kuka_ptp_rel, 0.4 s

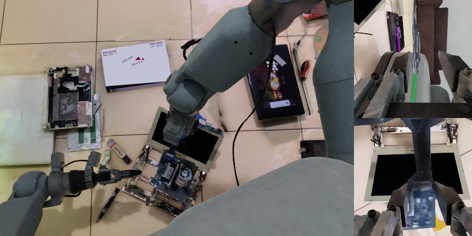R joints 45 81 -118 109 45 -17 -24, 313 -55 242, -6 6 -100, 73 69 0, 33. L joints 38 -36 40 -70 -71 42 78, 247 114 259, -25 -96 -10, -7 -8 99, 36. Camera 115 44 1202, 24 -11 -96, -39 -92 0

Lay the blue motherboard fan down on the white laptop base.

R: PTP_REL {A1 -0.16, A2 -2.56, A3 1.38, A4 -3.14, A5 -11.84, A6 7.15, A7 -7.47}
R: GRIP(0.0)
L: PTP_REL {A1 -4.30, A2 -3.41, A3 7.87, A4 2.62, A5 -3.11, A6 -1.37, A7 1.25}
L: GRIP(34.6)
